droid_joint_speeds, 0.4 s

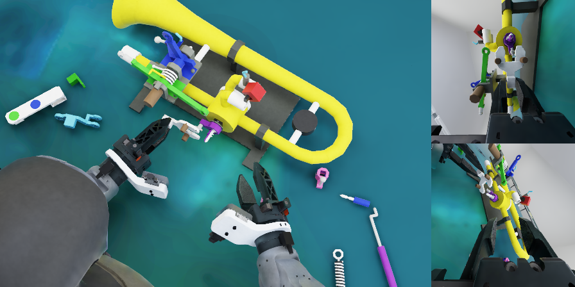R joints -34 -80 75 -17 5 -17 -37, 272 -118 114, 78 61 -15, 45 -39 80, 36. L joints -14 33 -51 -8 60 31 17, 311 45 74, 93 -37 0, 0 0 -100, 13. Camera 6 -175 949, 33 14 -93, 40 -92 0

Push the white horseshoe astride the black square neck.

[0.00, 0.00, 0.00, 0.00, 0.00, 0.00, 0.00, 0.55, -0.09, -0.03, 0.02, 0.10, -0.05, -0.05, 0.00, 1.00]
